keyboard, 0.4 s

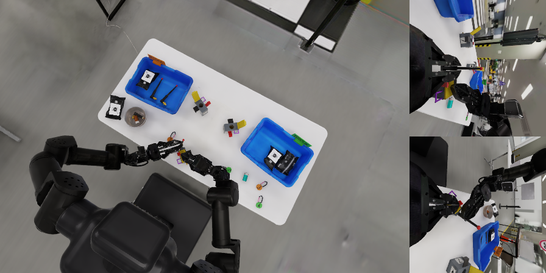R -111 1060 89, -73 54 41, 49 0 87, 0. L -132 1060 147, 94 15 32, 33 -3 -94, 12. Camera 1152, 0 98 17, 100 0 0

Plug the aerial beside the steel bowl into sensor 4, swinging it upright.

R> d1 L> a7 s1 i3 l8 x12
